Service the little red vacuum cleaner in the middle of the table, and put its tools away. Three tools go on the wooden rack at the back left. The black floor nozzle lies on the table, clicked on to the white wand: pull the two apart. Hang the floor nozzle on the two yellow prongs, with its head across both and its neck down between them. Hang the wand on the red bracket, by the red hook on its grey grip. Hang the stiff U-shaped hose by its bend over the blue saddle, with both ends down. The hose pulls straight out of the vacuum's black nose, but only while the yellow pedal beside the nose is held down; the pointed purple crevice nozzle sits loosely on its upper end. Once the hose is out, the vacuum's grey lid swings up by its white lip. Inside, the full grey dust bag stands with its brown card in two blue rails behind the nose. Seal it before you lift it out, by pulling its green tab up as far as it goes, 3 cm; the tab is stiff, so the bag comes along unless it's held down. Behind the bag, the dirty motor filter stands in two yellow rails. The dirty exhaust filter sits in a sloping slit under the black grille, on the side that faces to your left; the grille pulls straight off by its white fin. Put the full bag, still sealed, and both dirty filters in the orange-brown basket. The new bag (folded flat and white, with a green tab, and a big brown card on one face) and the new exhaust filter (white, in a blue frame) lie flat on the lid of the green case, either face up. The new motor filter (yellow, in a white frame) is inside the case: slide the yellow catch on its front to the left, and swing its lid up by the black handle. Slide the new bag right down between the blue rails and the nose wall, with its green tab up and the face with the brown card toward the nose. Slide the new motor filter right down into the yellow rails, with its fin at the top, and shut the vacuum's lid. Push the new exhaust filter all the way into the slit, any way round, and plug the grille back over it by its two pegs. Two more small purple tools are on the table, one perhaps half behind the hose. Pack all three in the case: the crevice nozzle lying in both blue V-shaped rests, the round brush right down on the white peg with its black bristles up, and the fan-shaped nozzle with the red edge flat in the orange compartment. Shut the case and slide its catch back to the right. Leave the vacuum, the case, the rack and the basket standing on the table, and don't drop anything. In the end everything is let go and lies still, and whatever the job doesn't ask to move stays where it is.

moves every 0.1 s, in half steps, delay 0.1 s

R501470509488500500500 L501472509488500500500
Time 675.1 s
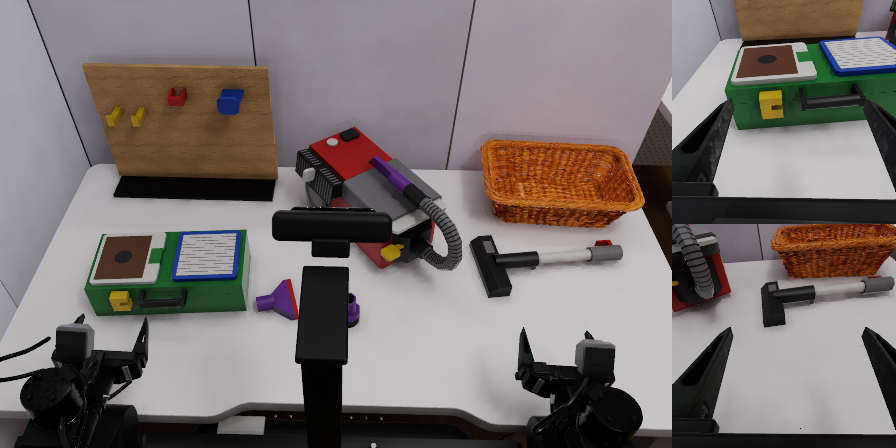C546 R578691376504499600600506496093 L413690383504503600600505496093

R501438516477500500500 L499442517479500501500
R501412539465498501500 L498420539468498501500
R504412559458500500500 L502422556462500503500
R501426582453498501500 L503432576459500502500
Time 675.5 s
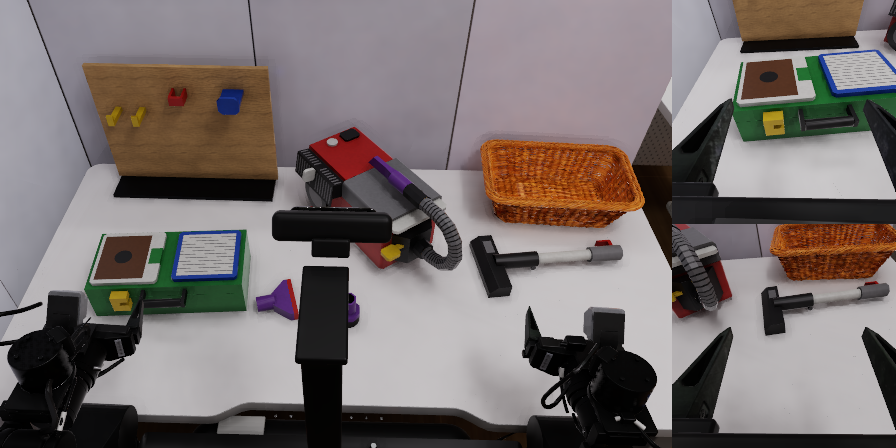C546 R578675381503518598600506496093 L413673389504520598600505495093

R504434597454500502500 L504442587459500502500
R500468610449510513494 L502462583463500502500
R498498619447520524494 L503476576471500502500
R493540606446532534485 L498494546482498502500
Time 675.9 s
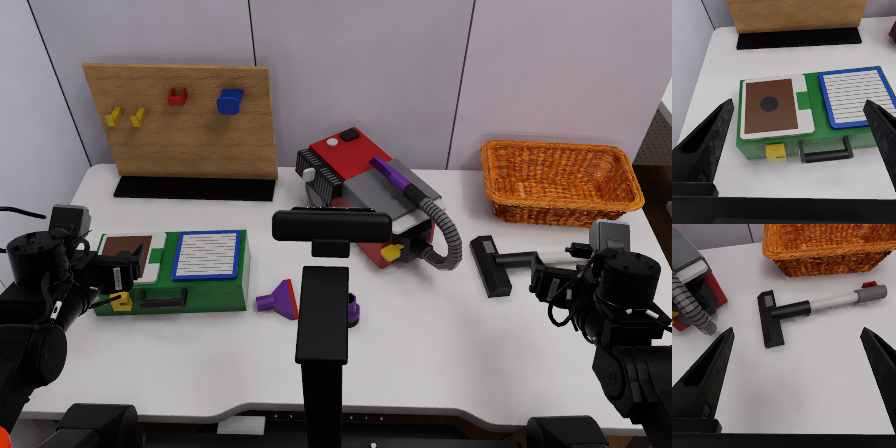C546 R579667395507539592598512487088 L413665401505536593600505493093

R499566590447544540488 L501506521489498502500
R497578575451544538483 L500506504
R503576566455548537488
R502574564456546539483
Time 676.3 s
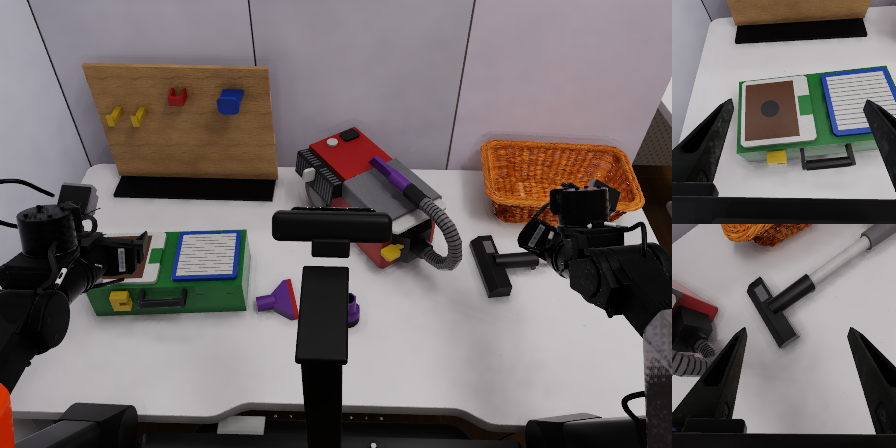C546 R580677408518568571581531450067 L414665404504540591600506493093

R502574564456546539489
R504574563456548539491
R503576562456548539500
R504576563456548539500
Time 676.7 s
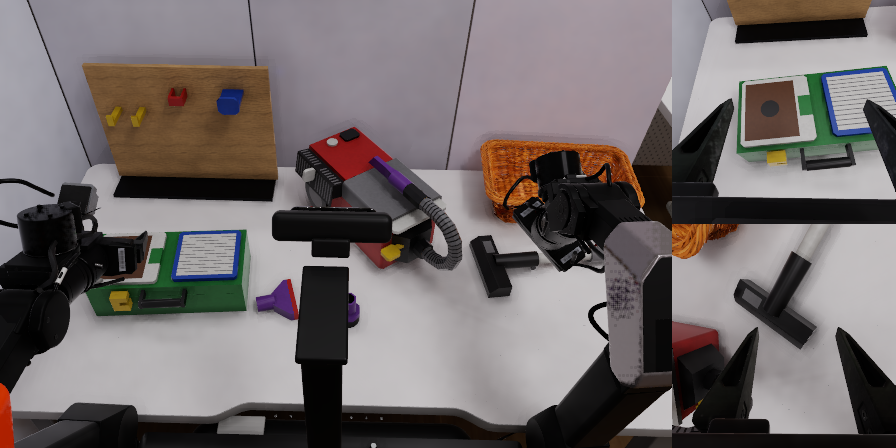C546 R581688418515588545548534419053 L414665404504541591600506493093

R504576563456548539500
R504570556461542536500
R502566548465536531500
R502544529480520517500
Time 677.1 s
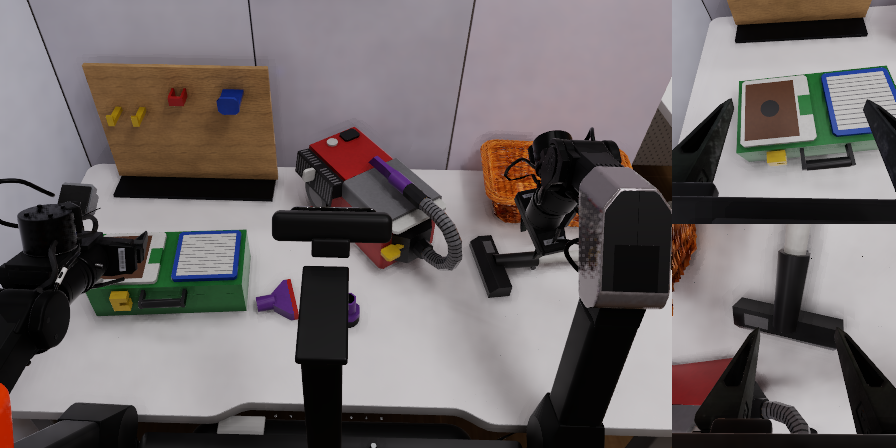C546 R581699428501598520514520403053 L414665404504541591600506493093

R502526515492506505500
R500508504
hold
hold
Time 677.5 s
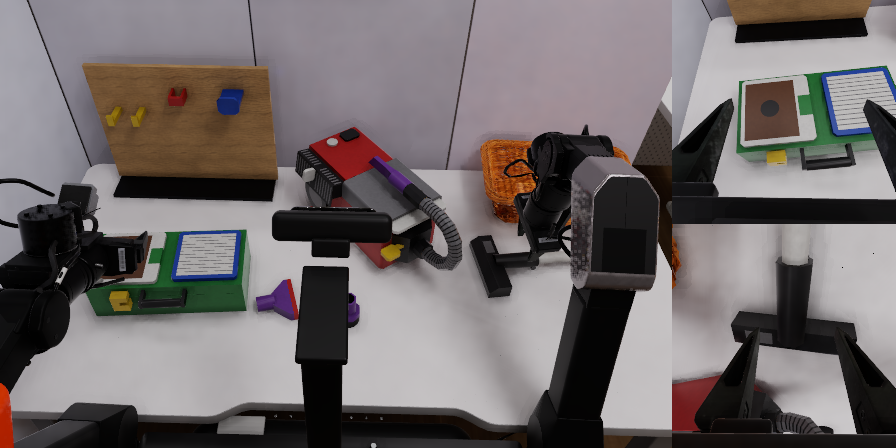C546 R581702429499599516511516402053 L414665404504541591600506494093

hold
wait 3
R499524503
R500546504
R497562499
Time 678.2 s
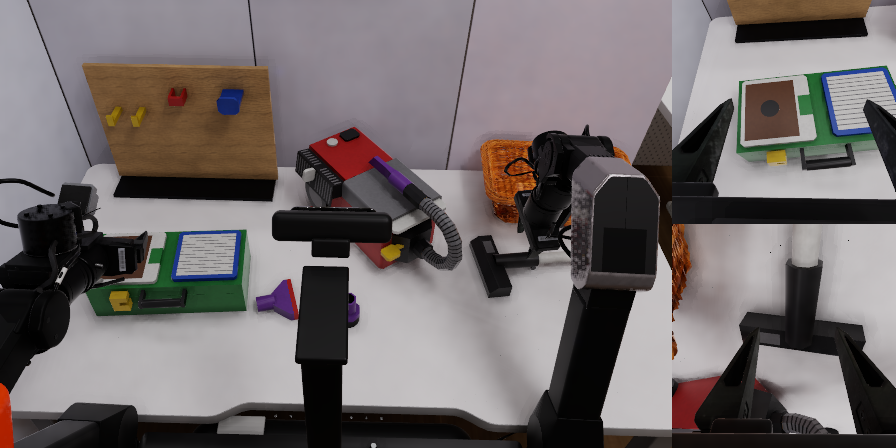C546 R581704431499598519511519402053 L414665404504541591600506494093

R497562499
R498552501
R497544499
R497526499497502499481
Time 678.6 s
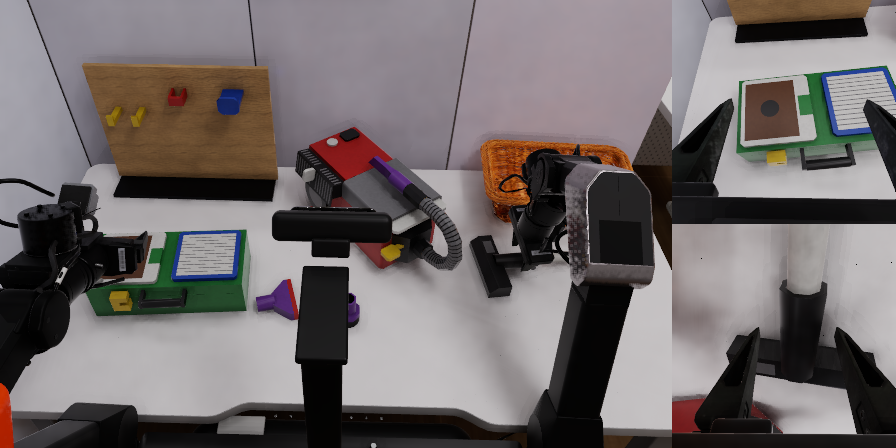C546 R581714432499598518510518402053 L414665404504541591600506494093

R499512498497502499481
R500502500498500501471
R500502500500498500480
R499504498500498500486
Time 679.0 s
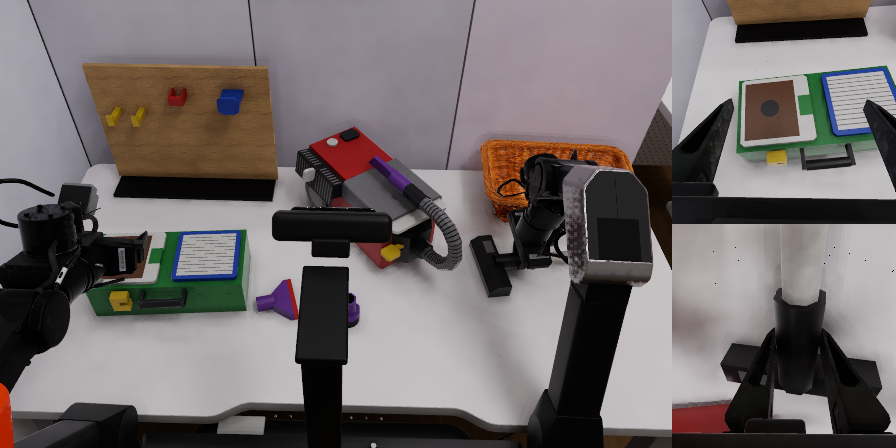C546 R581715432499598517509517402029 L414665404504541591600506494093

R499504498499500498486
R500502500500500500486
R496474500502498499490
R496446500
R498436501
R501434509
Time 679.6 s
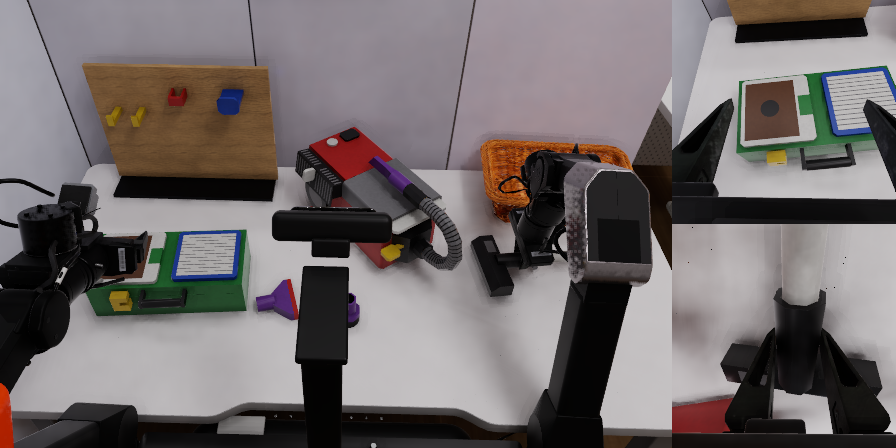C546 R581710431499599515509515402029 L414665404504541591600506494093

R501458506
R500478504
R499490503
R498492501
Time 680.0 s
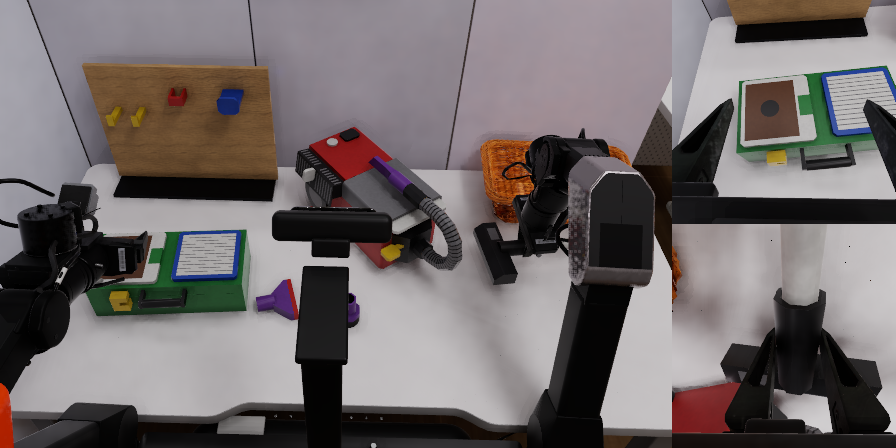C546 R581705431499599516509516402029 L414665404504541591600506494093

R499492503
R499494503
R499496503
hold
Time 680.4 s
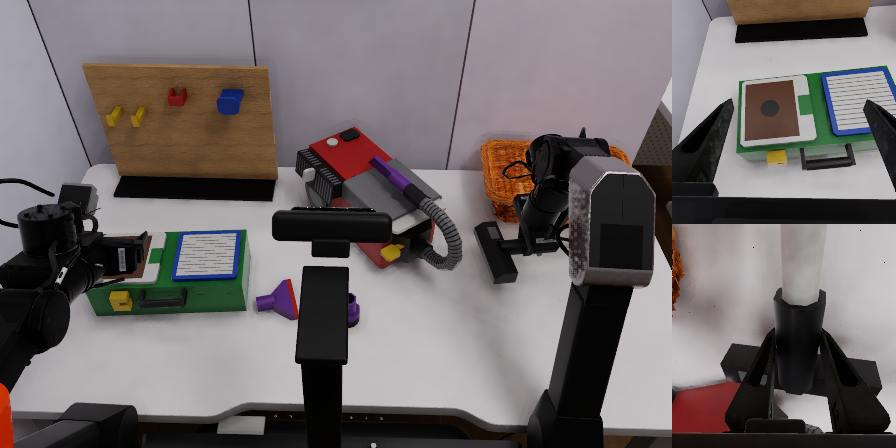C546 R581705431499599517509517402029 L414665404504541591600506494093

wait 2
R511472484513490487490
R522444467527478471490
R534412467539472457490
R541394475547470450490
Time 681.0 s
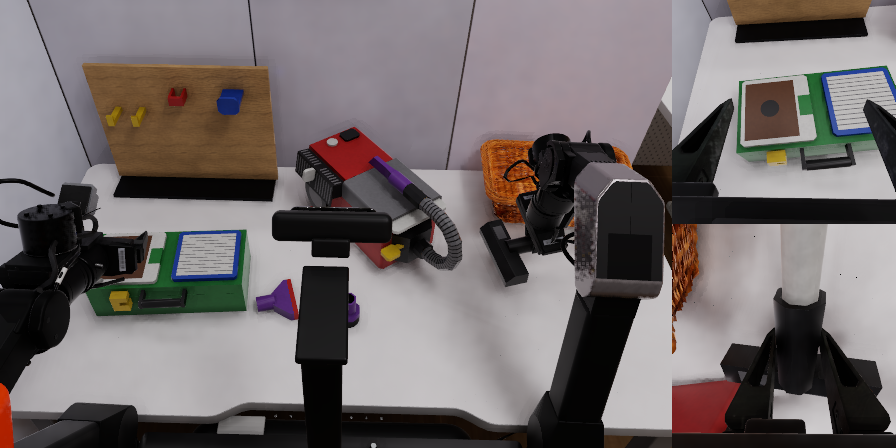C546 R586698428514594530526525407029 L414665404504541591600506494093

R536388497546470445490
R529392508542470443490
R488416545536460447490
R458440569529454452490
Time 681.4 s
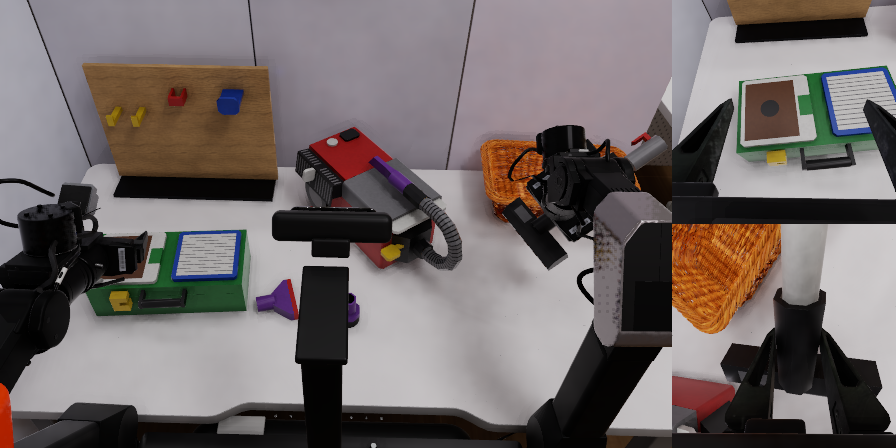C546 R591677431537571560560532426029 L414665404504541591600506494093

R423454585525448454490
R413460587524448452490
R396458579526450451490
R391454570529456452490
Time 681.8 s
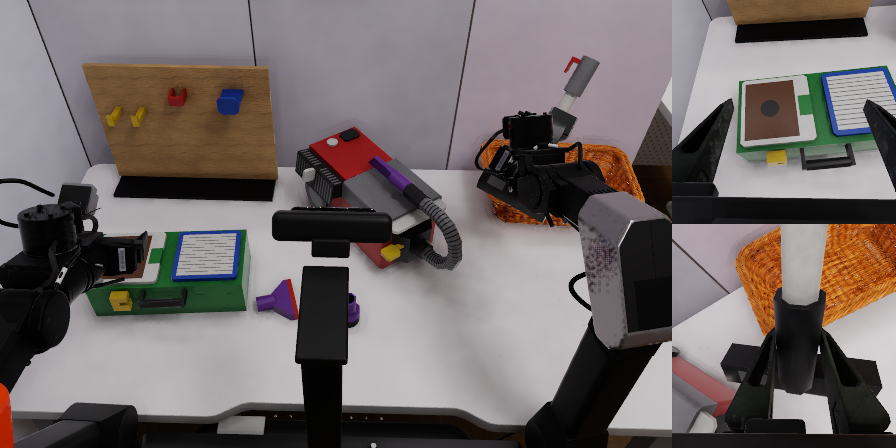C546 R574666448530544585590515460029 L414665404504541591600506494093

R380452553530460450490
R376450539532466452490
R368456519530470450490
R367460505531472448490
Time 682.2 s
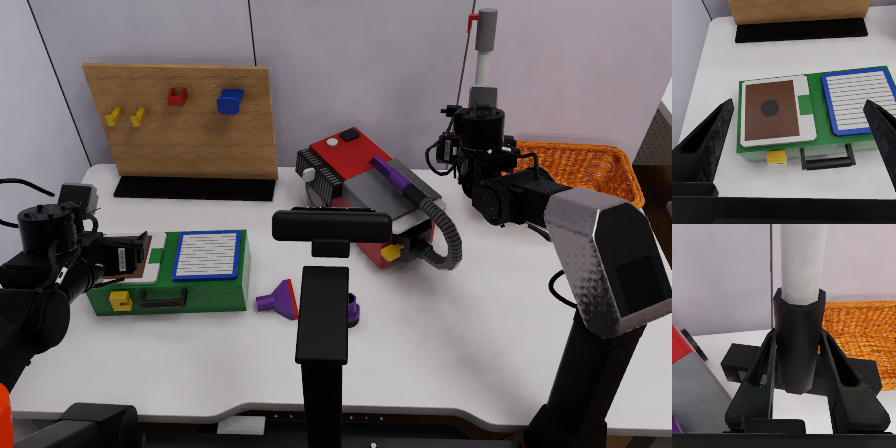C546 R551654456518515597598485485029 L414665404504541591600506494093

R359476493526474444490
R358488487524478440490
R355508479521480435490
R358522475519482432490
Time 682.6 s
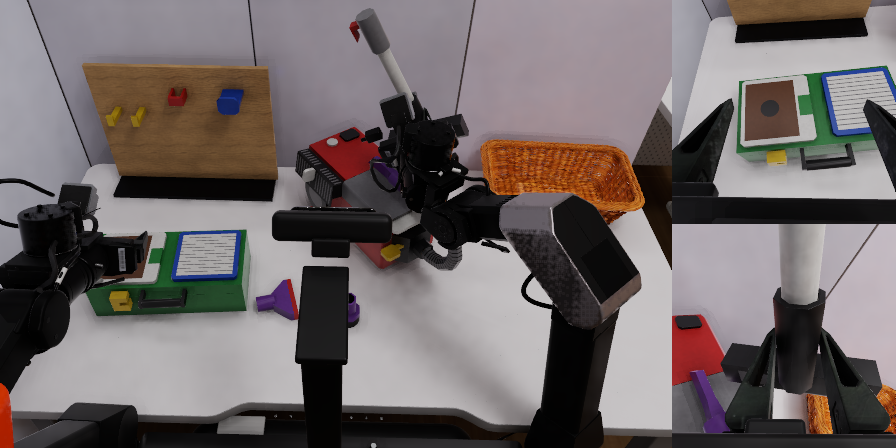C546 R524646452502491600584446493029 L414665404504541591600506494093

R362540471514484428490
R364548467512486429490
R373560459511490427490
R376564452511492427490
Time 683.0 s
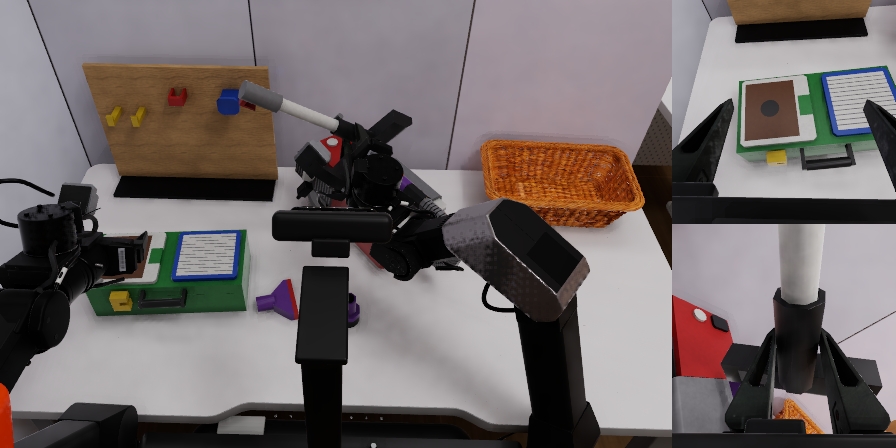C546 R499652444486483598545411491029 L414665404504541591600506494093

R383574441513492426490
R387580431516492427490
R410568436514494439490
R427556444512496450490
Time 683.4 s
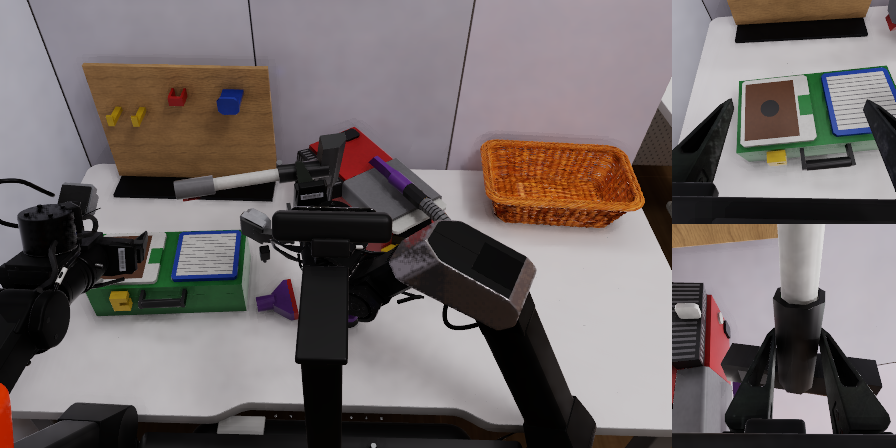C546 R478663431473483595498402482029 L414665404504541591600506494093

R463530471506498475490 L508500502493488485494
R488514491 L516498507485476469494
L535496511480476461487
L538498516475470456490
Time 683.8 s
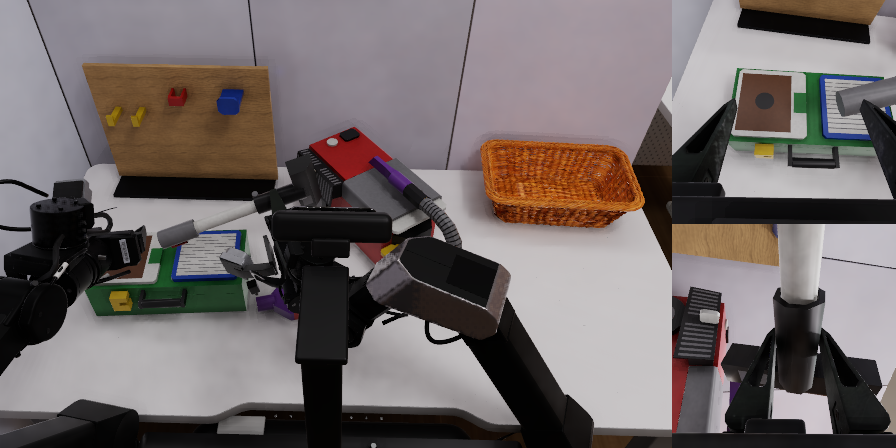C546 R473667427470484594486403479029 L415665404497548588598485512083

L541500517474468455485
L539500518472466454490
L539500518472466454485
L536500520472464454490
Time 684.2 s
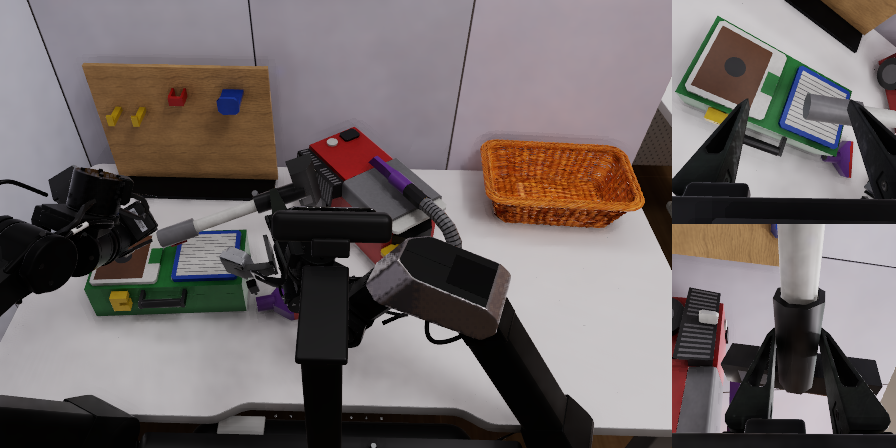C546 R473666427470484594487403479029 L421664406495564577580456541065

L533502519472462454485
L530500519472460454490
L530500519472460454489
L530500521472460451493
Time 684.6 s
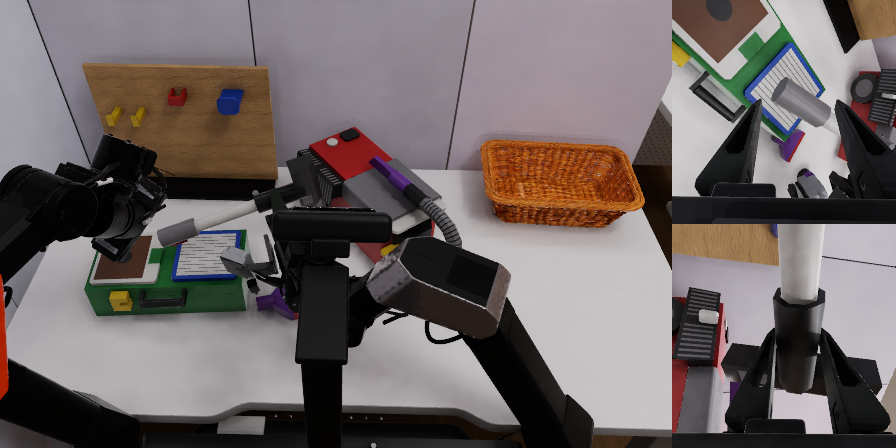C546 R474666427470484594487403479029 L428663409501578563546444569049

L530500521473460453500
L529500520473458453500
L530498519473460453500
L528498518472460451500
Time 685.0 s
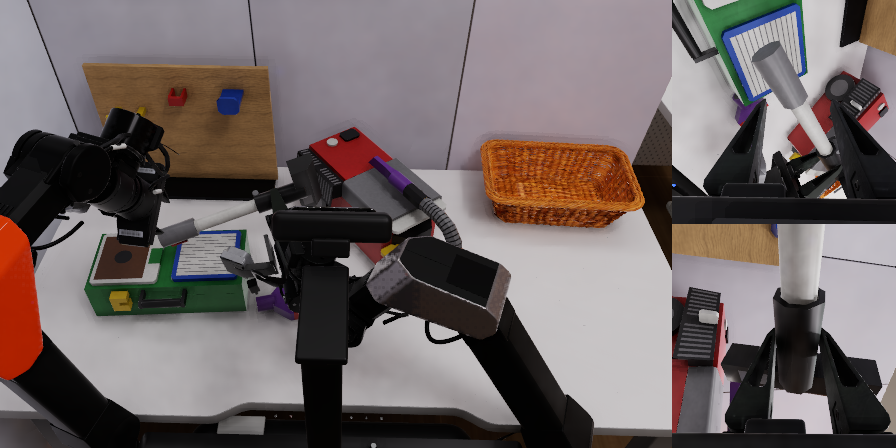C546 R474666427470484594487403479029 L435662412517586548498452587045

L525500517476464458500
L521500515481468465500
L512500509488484481500
L500500504497496495500
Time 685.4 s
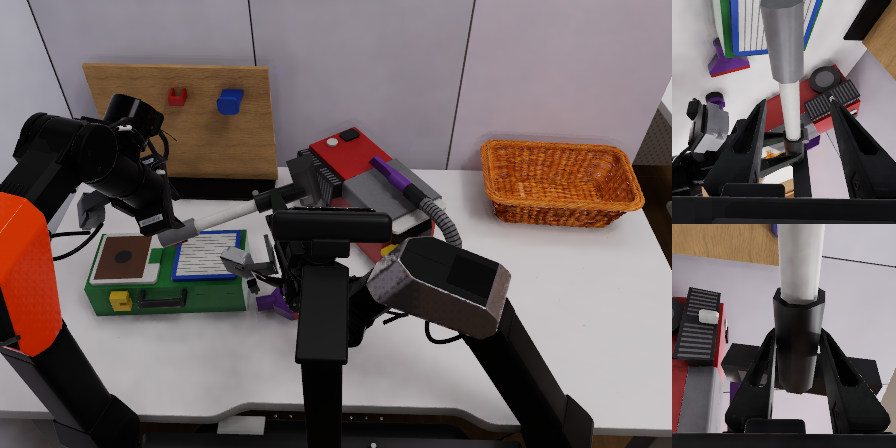C546 R474666427470484594487403479029 L439662414527587542474464590045

hold
hold
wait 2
L508520502501498497500
L516538507501498494500
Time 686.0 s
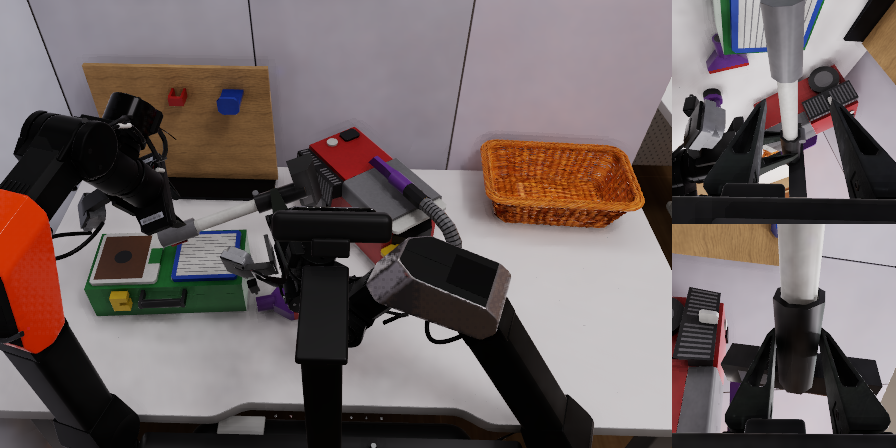C546 R474666427470484594487403479029 L439663415527586543473464589045

L519552507499496494500
L520552509500496493500
L516546511498498497500
L514542510
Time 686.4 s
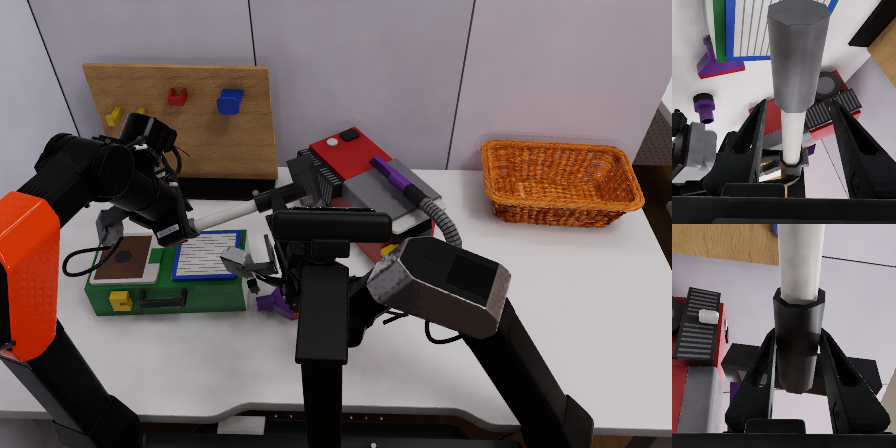C546 R474666427470484594487403479029 L442673417529586543469466589045

L508524509498500501478
L503510505498498501478
L502500503500498500466
L501500502500500500473
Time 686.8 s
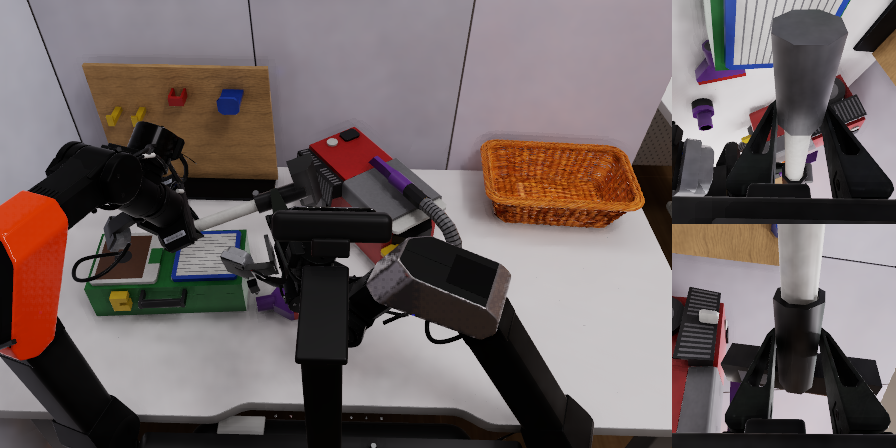C546 R474666427470484594487403479029 L443676418529586542469466589028

L503500501500500500474
L501500502500500500474
hold
L493500497
L483500492502500499490
L472502489
L461504487
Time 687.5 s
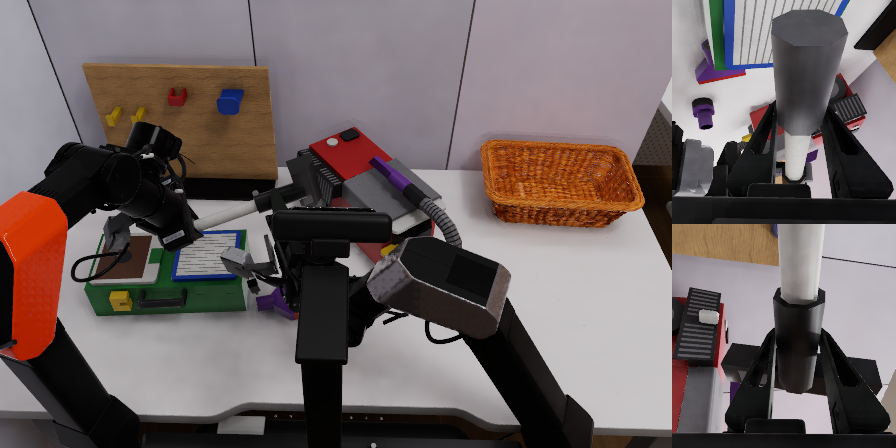C546 R473666427469484594487403479029 L442676418531585543470466589028

L447508483
L439510481
L435514482
L435514482498496501490
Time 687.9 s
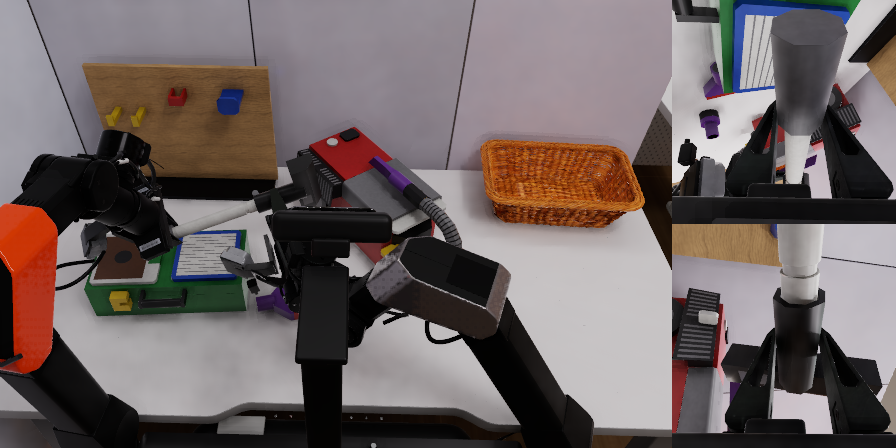C546 R474666427470483594487403479029 L431678415530585543471466589028

L458508489
L483502496
L497498499502500499481
L499496498502500499481
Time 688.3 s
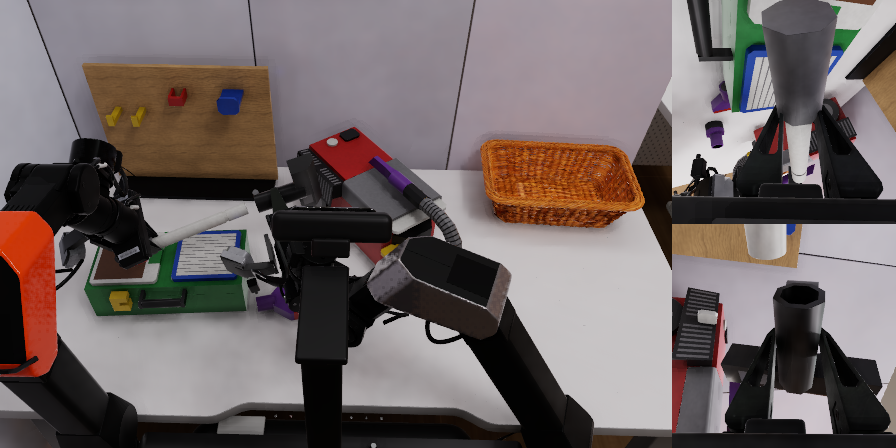C546 R474666427470483594487403479029 L426680414529586541469467589020

L500496500502500499481
hold
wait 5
L495464492509512515490
L488430484520522532490
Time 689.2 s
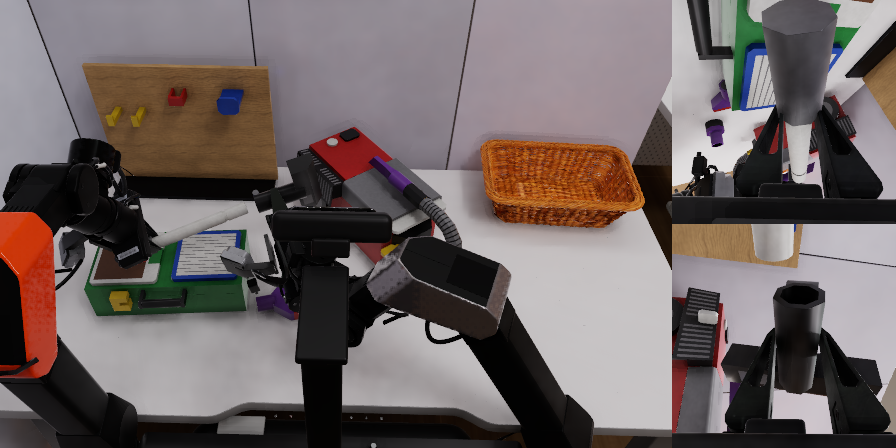C546 R474666427470483594487403479029 L425676413525587543476462590020

L486410492528532546490
L488412503530538552490
L490430522529540555490
L493444538529540555490
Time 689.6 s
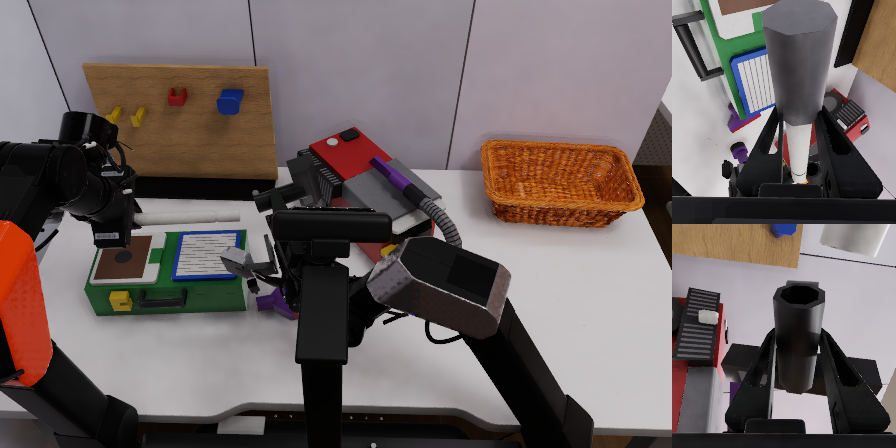C546 R474666427470483594487403479029 L422662413508583556512444582020

L497468556527540554490
L499484571528540553490
L498506588528538556490
L497520598528536556490
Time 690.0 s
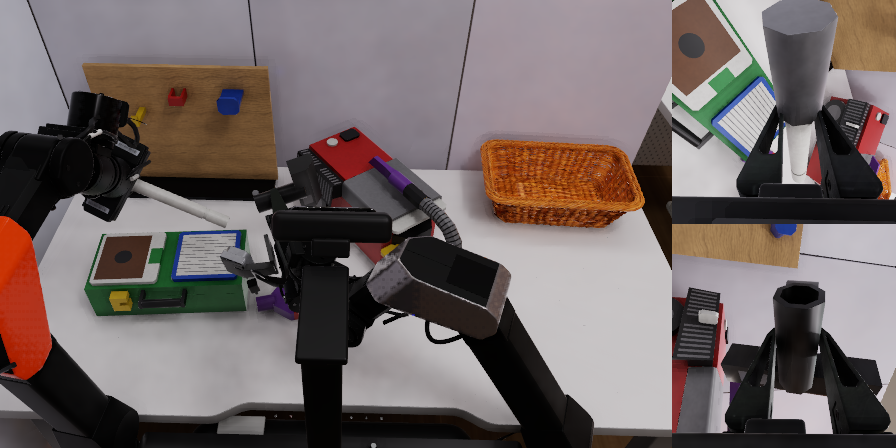C546 R474666427470483594487403479029 L420656426495569573556442559020

L501530608527536554490
L500536610527536554490
L498540614525534555490
L498542614524534553490
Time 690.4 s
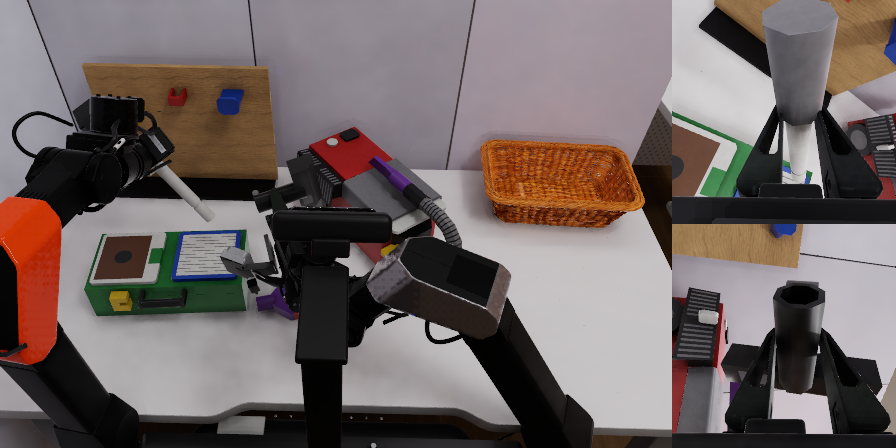C546 R474666427470483594487403479029 L420659447493548587588463528020

L499546616526536552490
L497546617526536552490
L496540604522530547490
L494534593521526541490
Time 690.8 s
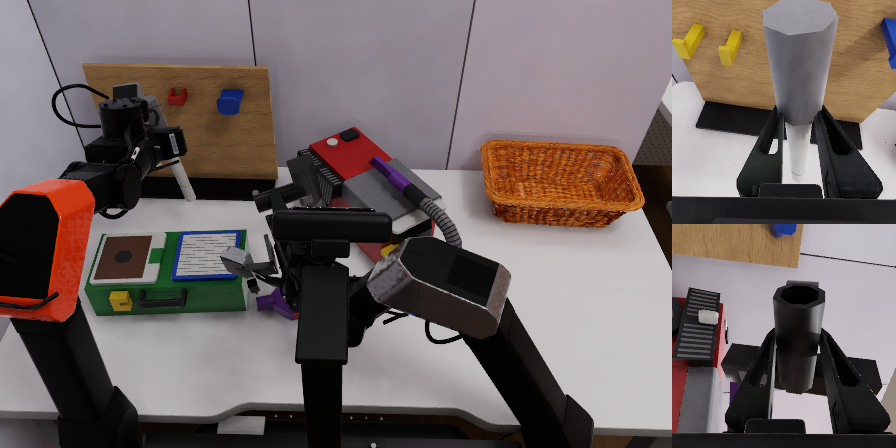C546 R474666427470483594487403479029 L421664469503528596600496498020

L494526555510514524490
L493518523501502506490
L500506507
L500498504
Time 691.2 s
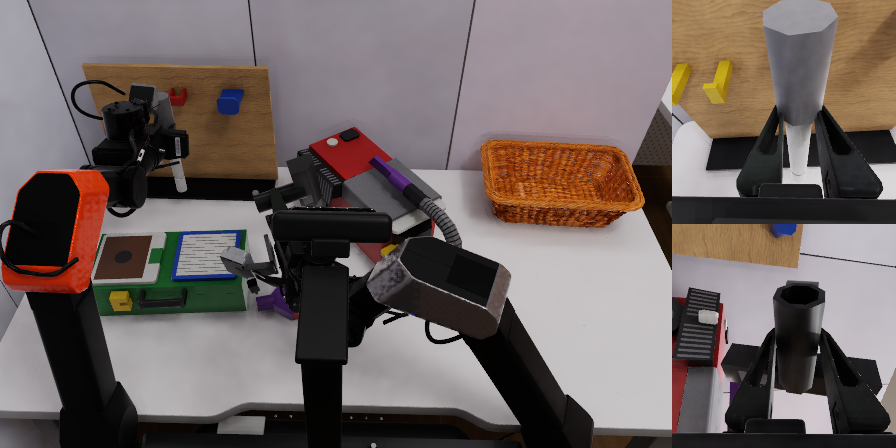C546 R474666427470483594487403479029 L420667475507525597599507491020

hold
hold
hold
hold
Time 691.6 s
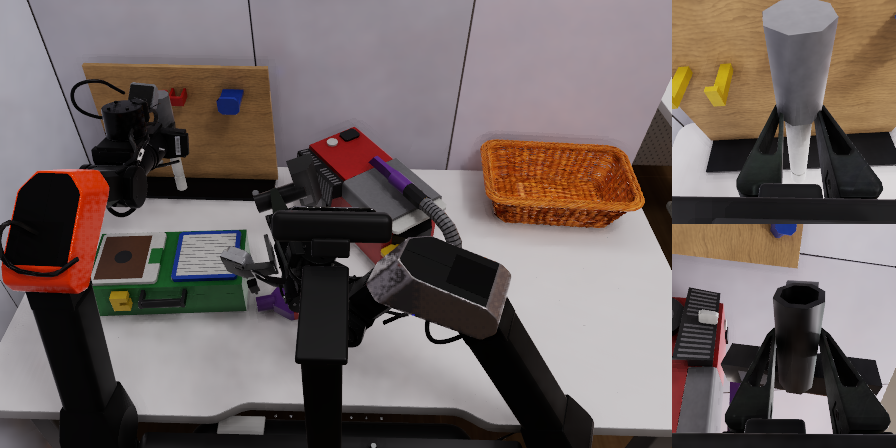C546 R474666427470483594487403479029 L420666475507524597599507491020

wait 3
L509500518
L516500537501504497490
L516506542499506498490
L513512536
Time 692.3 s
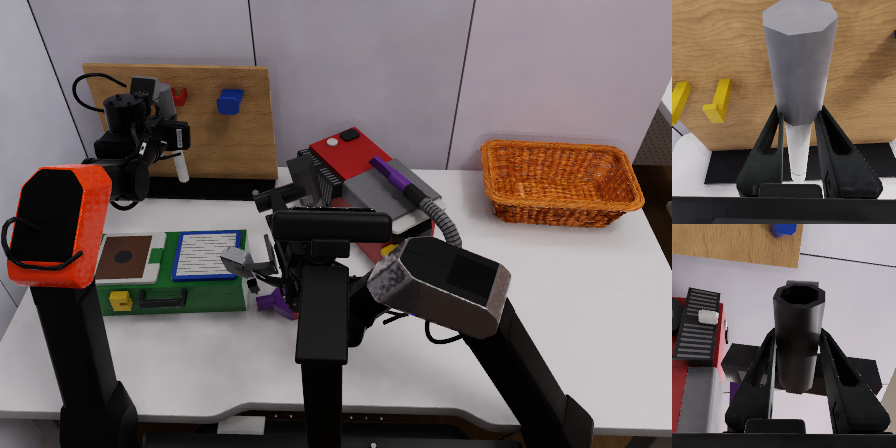C546 R474666427470483594487403479029 L421665481508522597599506491020

L507516526
L504516518
L503526508
L501528502
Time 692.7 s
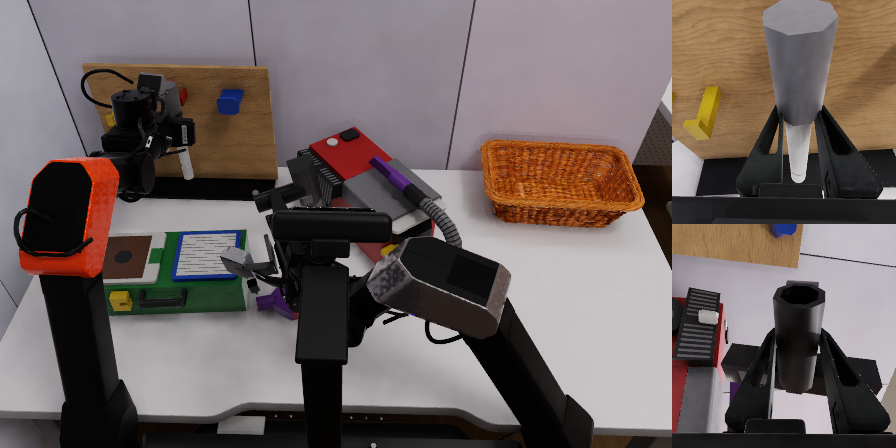C546 R474666427470483594487403479029 L422667485508523597599506490020

L502530499
L502530499
L501532497
L501538497493500500490
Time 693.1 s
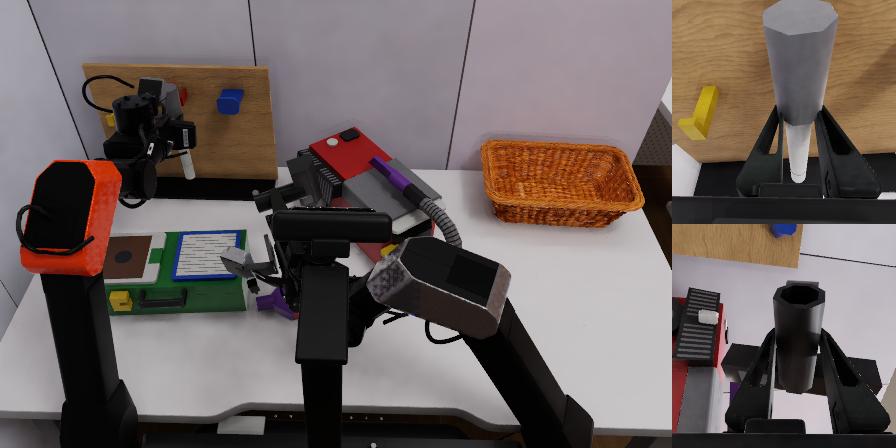C546 R474666427470483594487403479029 L422668485508519598599506490020

L501534497493500500514
L501530497491500501500
L501530497491500501523
L502516499496500500513
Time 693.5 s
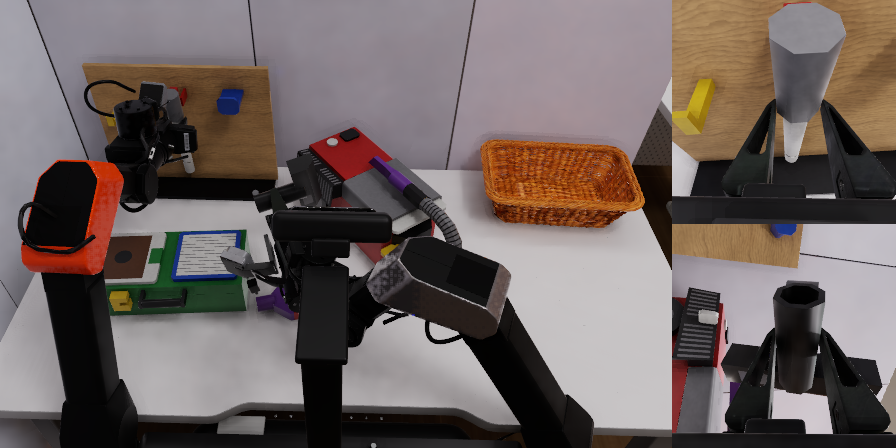C546 R474666427470483594487403479029 L422671485508521597599506490037

L502512499496500500507
L502514499
L501512497
L501510497
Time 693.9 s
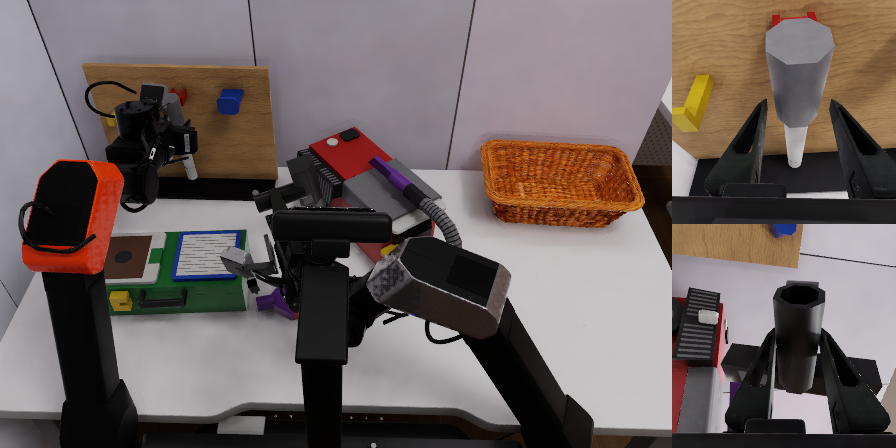C546 R474666427470483594487403479029 L422672485508522597599506490044

L502506499
L500504500
hold
hold
